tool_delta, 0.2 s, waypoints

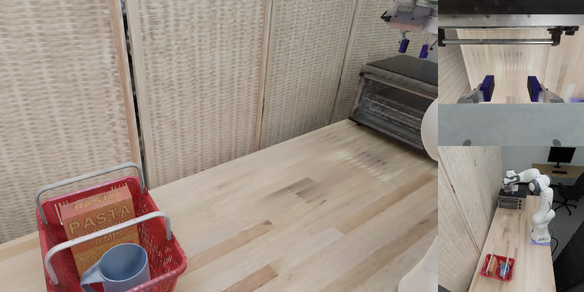R 530 239 908, -7 100 -5, 54 0 -84, 49. Camera 560, 0 51 86, 100 -1 0

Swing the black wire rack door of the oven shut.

done
